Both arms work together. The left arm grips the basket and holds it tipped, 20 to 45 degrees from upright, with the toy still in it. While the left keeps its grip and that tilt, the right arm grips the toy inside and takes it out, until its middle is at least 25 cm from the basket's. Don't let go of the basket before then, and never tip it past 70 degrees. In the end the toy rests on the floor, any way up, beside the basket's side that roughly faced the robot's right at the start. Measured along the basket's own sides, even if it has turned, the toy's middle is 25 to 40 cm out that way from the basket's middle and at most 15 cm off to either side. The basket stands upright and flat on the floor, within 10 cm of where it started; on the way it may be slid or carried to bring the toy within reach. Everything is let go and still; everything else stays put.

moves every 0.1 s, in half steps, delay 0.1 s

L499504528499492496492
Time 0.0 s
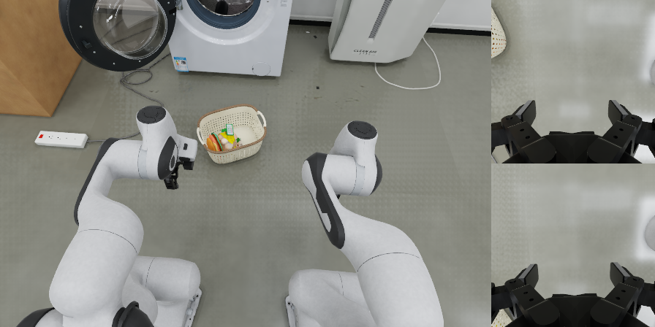C560 R570722349500600498492498400085e560638232 L444720361500600502494502400085e436637242

L499510555499484490492
L498518602497472484484
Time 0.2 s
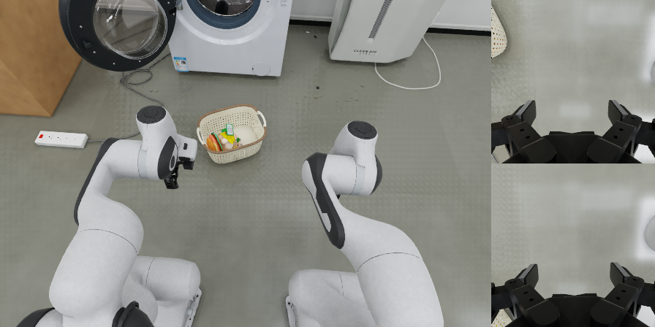C560 R570722349500600498492498400085e560638232 L444720362500600503495503400081e436637242

L498530637493462477491
L497542670490456474483
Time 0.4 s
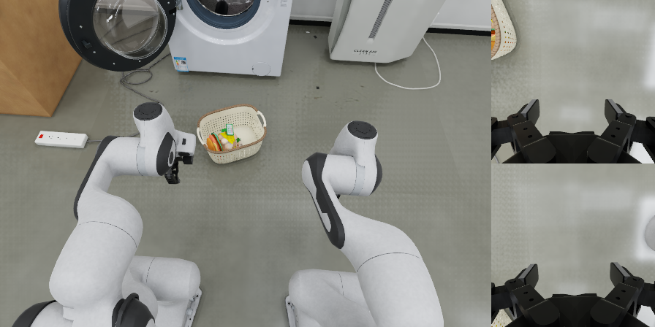C560 R570722349500600498492498400085e560638232 L444720368504600505501505400073e437635247

L497550690487452471491
L497556700486450470483
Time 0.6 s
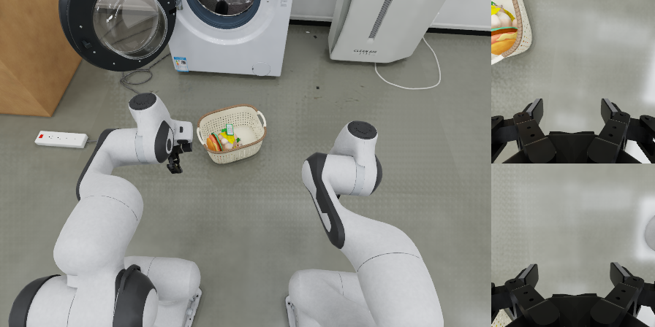C560 R570722349500600498492498400085e560638232 L444722379510599506512504401064e437632258

L497556702487448468491
L499556701489448470483
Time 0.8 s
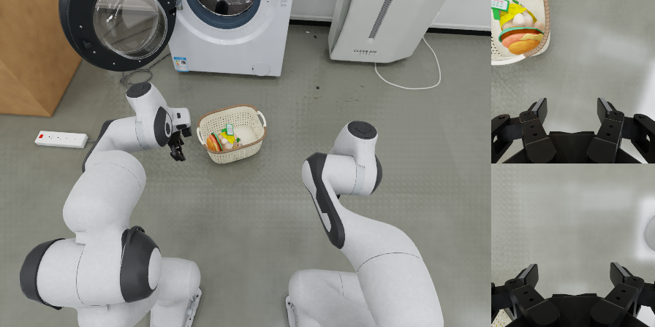C560 R570722349500600498492498400085e560638232 L443725392518598505524501403056e437629274

L500554700490450471491
L503556694491450473489
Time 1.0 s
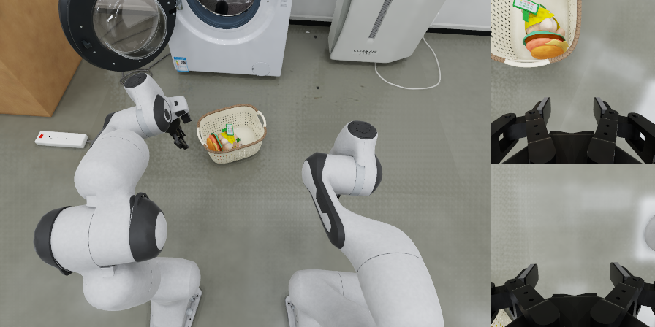C560 R570722349500600498492498400085e560638232 L443729406524597506536496407047e437630288

L506558694493452471500
L508562687493454471500
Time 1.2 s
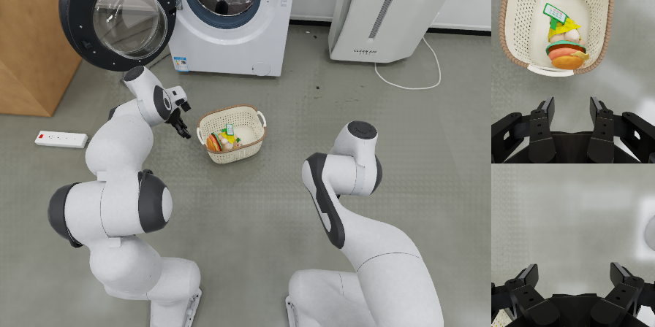C560 R570722349500600498492498400085e560638232 L444733422532594509550491414040e437634304

L511568682493456474500
L512572659494462478500
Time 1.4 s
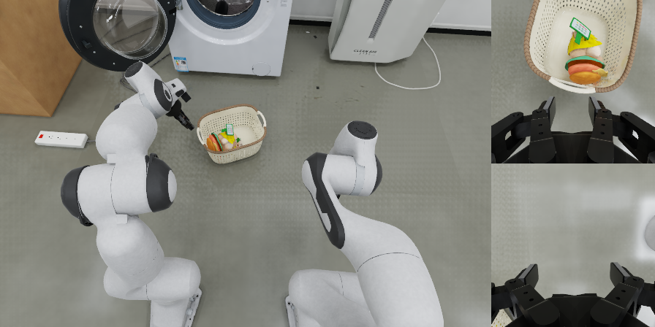C560 R570722349500600498492498400085e560638232 L445737434537592511558486420040e437639316

L519572640495468480500
L523566603497476484500
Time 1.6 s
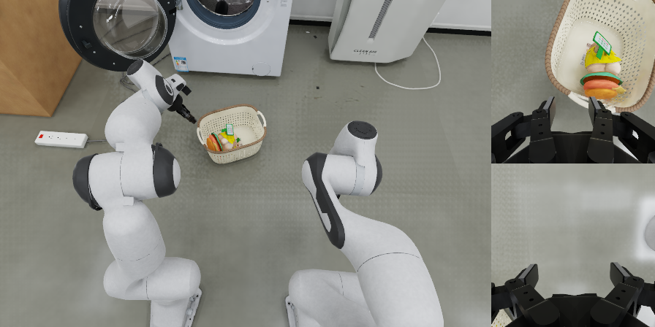C560 R570722349500600498492498400085e560638232 L445741442539591513563484424040e437643323

L525558575498484489500
L518538546499490493500
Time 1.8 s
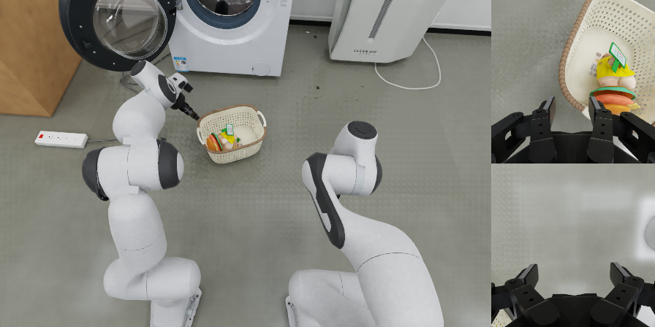C560 R570722349500600498492498400085e560638232 L446746449541590514566481427040e437647329

L513518529500492494500
L508504517500494494500
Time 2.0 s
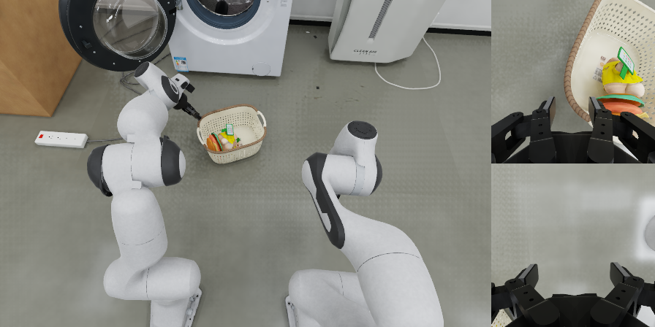C560 R570722349500600498492498400085e560638232 L448750452542590515567480429040e437650332

L504498513499494496500
L504500510499496496500
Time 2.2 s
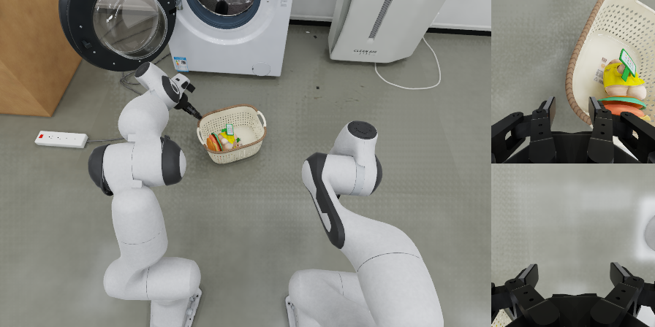C560 R570722349500600498492498400085e560638232 L448750452542590515568480429040e437650333

L504502507
L504504507
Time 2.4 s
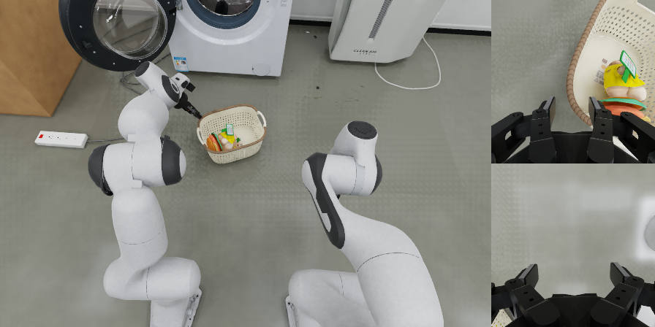C560 R570722349500600498492498400085e560638232 L448749453542590515568480429040e437650333

L504504504
L504504504
L504504504
L504504504
L504504504
L504504504
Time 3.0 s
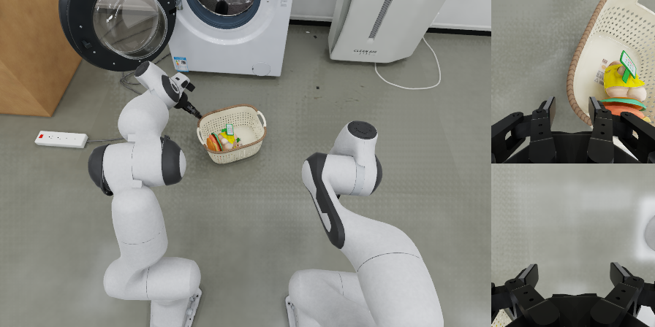C560 R570722349500600498492498400085e560638232 L448749453542589515568480429040e437651333

L504506504
L504504504
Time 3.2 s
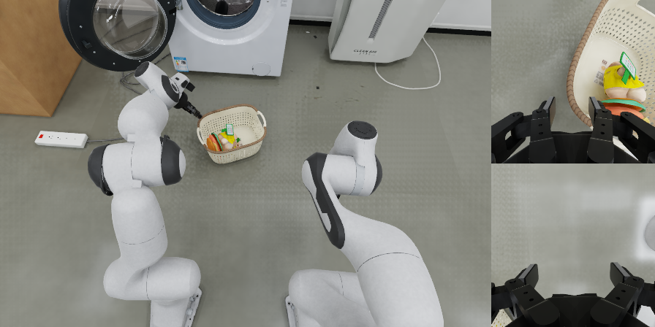C560 R570722349500600498492498400085e560638232 L448749453543589516568479430040e437651333

L503504503
hold
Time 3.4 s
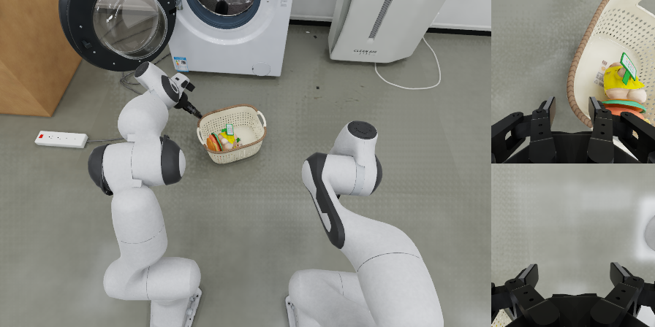C560 R570722349500600498492498400085e560638232 L448750453543589515568479430040e437651333

hold
hold
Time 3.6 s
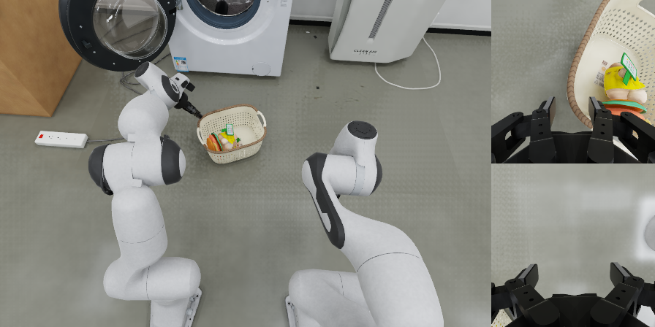C560 R570722349500600498492498400085e560638232 L448750454543589515568479430040e437651334

hold
L510518508
L519536515
L529558520
L536572524
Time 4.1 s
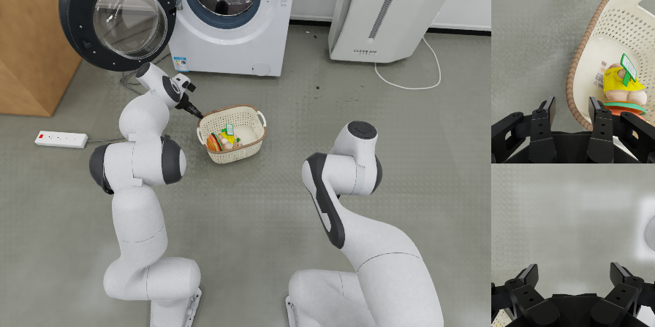C560 R570722349500600498492498400085e560638232 L450752454544589515568478430040e437652335

L533574524
L529568523
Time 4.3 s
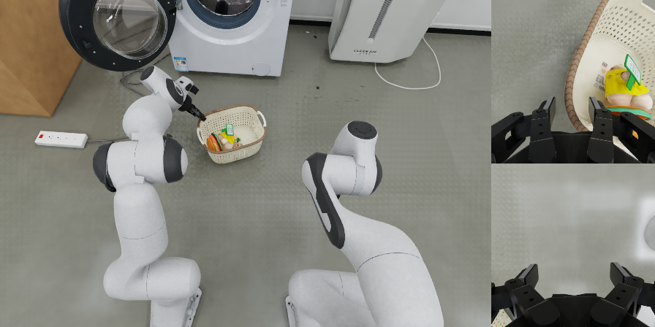C560 R570722349500600498492498400085e560638232 L453758455544588514568477430040e437656338

L523550520
L518536516506502503500
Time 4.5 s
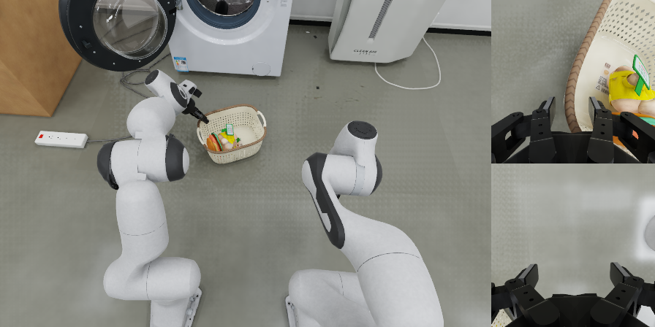C560 R570722349500600498492498400085e560638232 L455762456545588513568476431040e437657340

R482498522500504500500 L511518512506502503460
R465496545500508503500 L507506510506502503460
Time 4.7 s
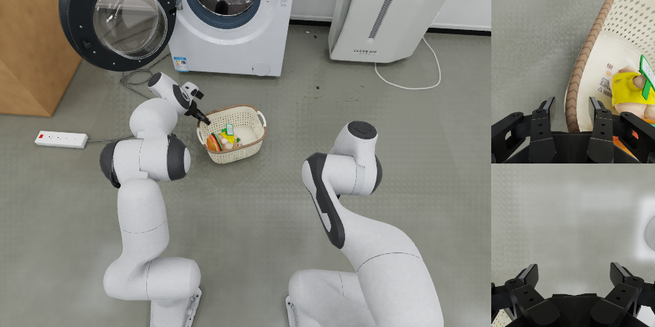C560 R570722349500600498492498400085e560638232 L456765457545588513568476431040e438659341

R437496582500514506500 L502500509507502505460
R412498612497516508500 L501498507505502506474
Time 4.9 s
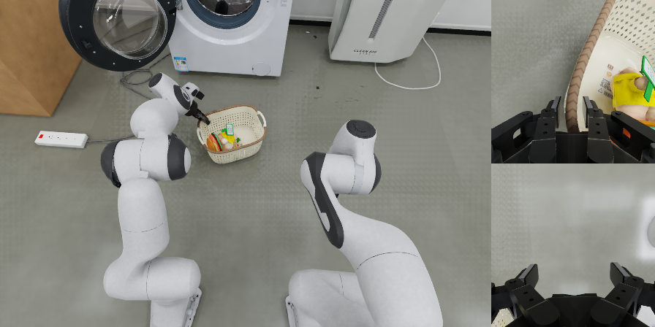C560 R568721351500600500490500400085e560637233 L456766457545588514568476431019e438660341

R393502638494520511500 L500500506505502506488
R385508653491522511500 L501500504504502504490
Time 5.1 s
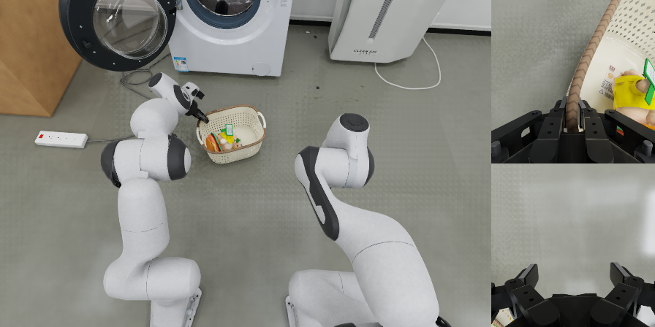C560 R562719358498600502486502401085e560635239 L456766457545588514568476431010e438660341

R382512661491522511500 L500480500504500507490
R380514663492524512500 L500458497502498509490
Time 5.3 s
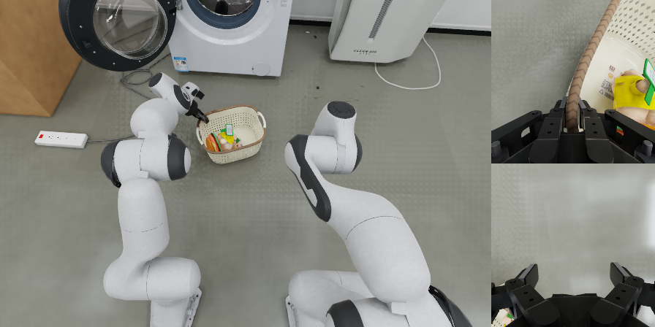C560 R554719368497600502481501402085e560632249 L456766457545588514568476431010e438660341

R377514663492524512500 L498426480499486517490
R378512660494524514500 L495398462496474525490
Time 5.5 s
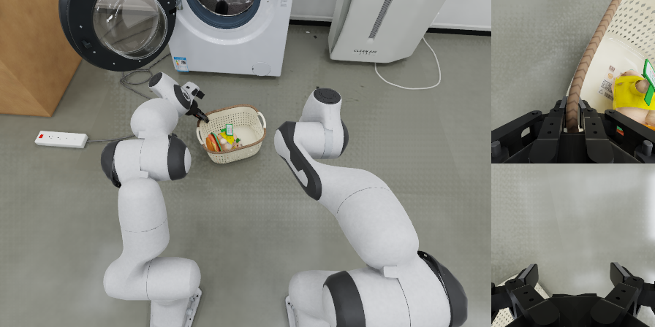C560 R546719379495600502476501403085e560630261 L456765458544588514569476431010e438659341

R376512658494522514500 L495382437491462535490
R375512657494522514500 L498380415490456539490
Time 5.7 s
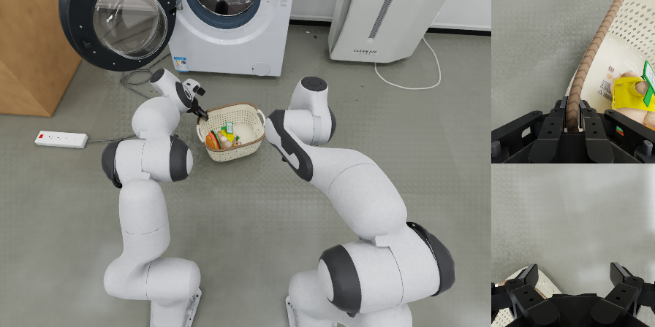C560 R537719389493600502470500405085e559629272 L456760458539591515575479437010e440657339

R372518654494522514500 L503394400485452540490
R372522654494520511500 L504410394483450537490
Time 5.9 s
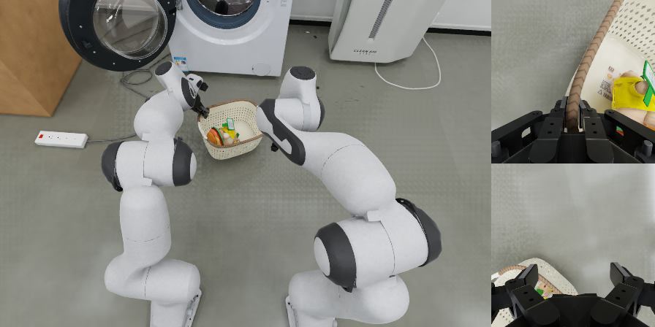C560 R529719400490599502465499406085e559631283 L456752454528595515583484447010e444651333

R372528648494518511500 L503430400483452535490
R377534644494518508500 L502444407480454532490
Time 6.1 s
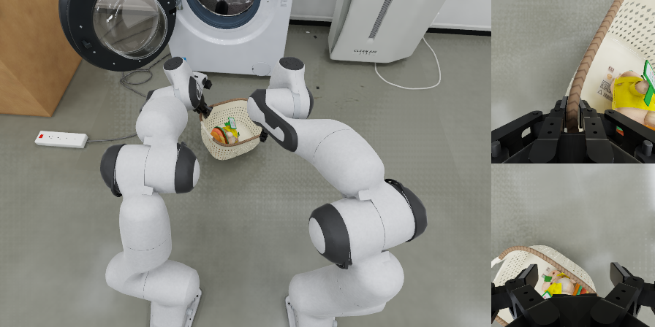C560 R519720410487599503460497408085e558634294 L458746448517598513591490459010e447646327

R392540625494514503500 L498456421482460527490
R406542607494512500500 L496462433483466523490
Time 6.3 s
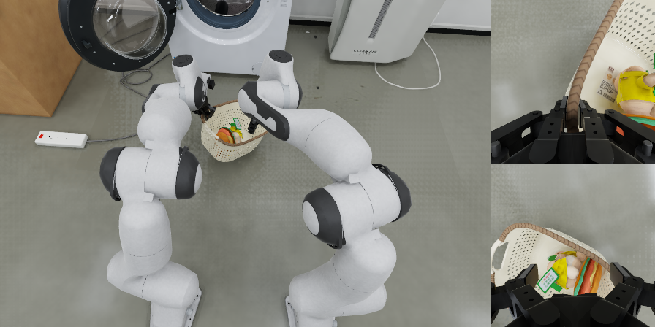C560 R510721419483599503457495410085e556638304 L459743443508599509595495471010e449644324

R425542581496508498500 L495466447488474519490
R443538562496504498500 L493468460491478514490
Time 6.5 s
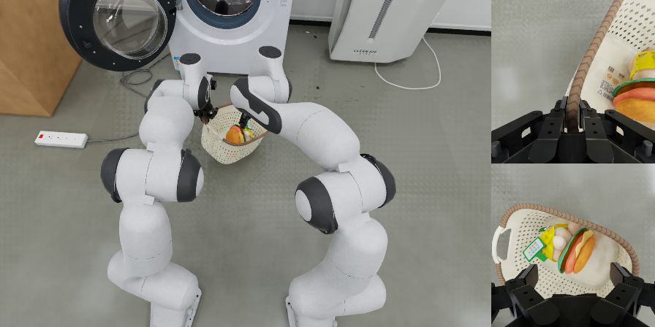C560 R501725428482598503454494411085e553644314 L460742438501600503598499481010e450643322

R468526540 L491470473497488511490
R487514525 L490470483500494508490
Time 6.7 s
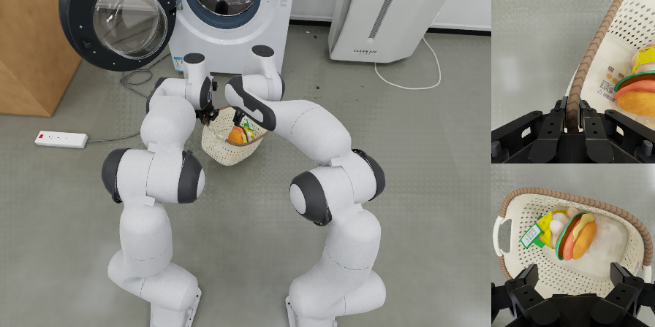C560 R497727430482598503454494412085e552646317 L460742436500600500599500485010e450643322

R499506514497502494500 L489470488501498507490
R502504509497502494500 L489470488503500506490
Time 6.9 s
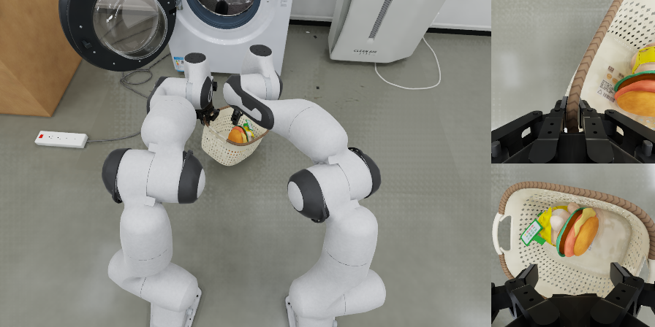C560 R496728432481598502454493412085e551648319 L460742435499600500599501487010e451643322

R503506506497502494500 L491472490503502506490
R503508506497500494500 L492472491503502506490
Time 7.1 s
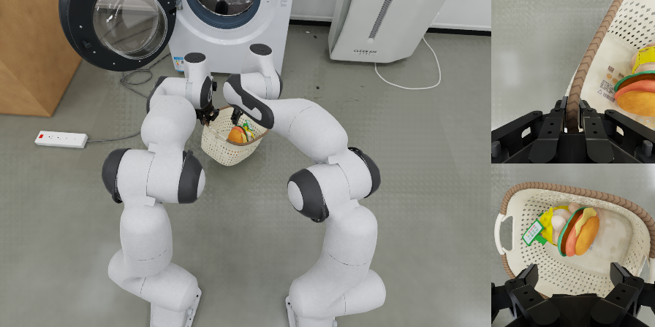C560 R496727432481598502453493412085e551648320 L460742435499600499599501488010e450643322

R503510506497500494500 L492472491503502506490
R503510506497500494500 L492472491503502506490
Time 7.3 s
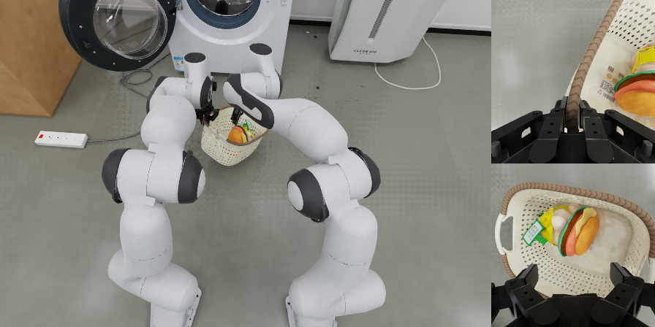C560 R496727432481598502453493412085e551648320 L459742435499600499599501488010e450643322

R503510506 L492472491503502506490
R503512506 L492472491504502504490
R500510506 L495474491
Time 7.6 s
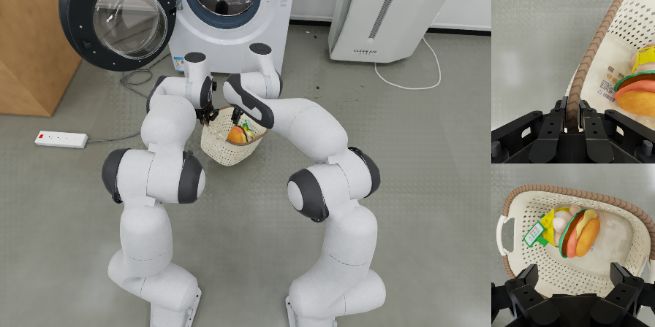C560 R497727432482598502453493412085e551648320 L459741435498600499599502487010e451643321

R498508504 L495478491
R498506504 L496482490
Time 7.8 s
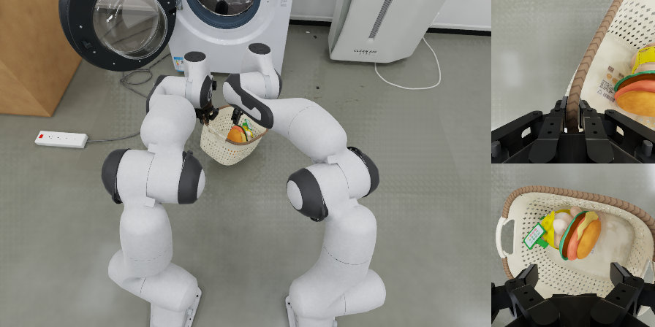C560 R497728432483599501453493412085e551649320 L459740435498600500599502487010e450643321

L496484490
L498486489
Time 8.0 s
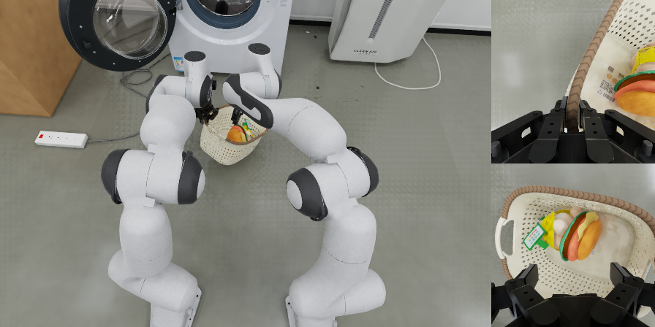C560 R497728432483599501453493412085e551649321 L459740436498600500599502487010e450642321

L498488489
L498490489
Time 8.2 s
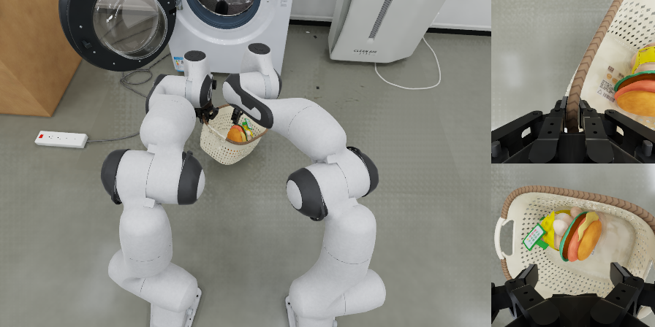C560 R497728433483599501453493412085e551649321 L459740436498600500599502487010e450642321

L495490488
L495490488
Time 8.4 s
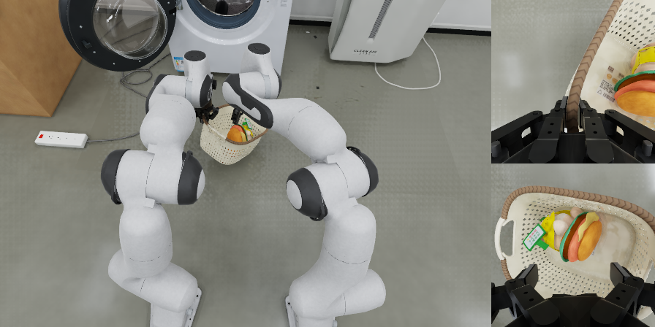C560 R497728433484599501453493412085e551649321 L459739436498600500599502487010e450642321

L496490487
L498490489
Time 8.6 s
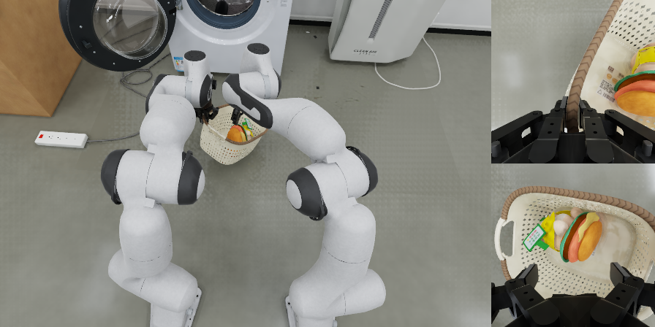C560 R497728433484599501453493412085e551650321 L459739436498600500599502487010e450642321

L498492489
L498492489
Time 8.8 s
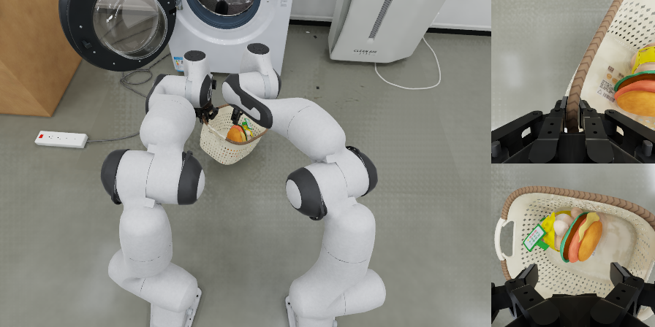C560 R497729433484599501453493412085e551650321 L459739436498600500599502487010e450642321

L498492489
L498492489
R496522498499508499500 L498492489
R493546498496516498500 L498492489
R487574498496518498500 L498494489
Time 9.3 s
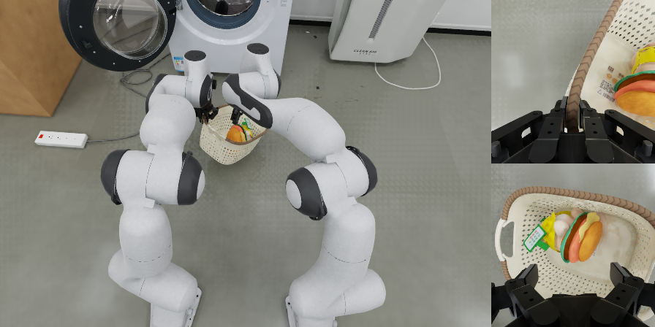C560 R496729433484599501451493413085e551650322 L459739435497600501599503487010e450642320

R486594499496518498500 L499496490
R489598502499512499500 L499500496
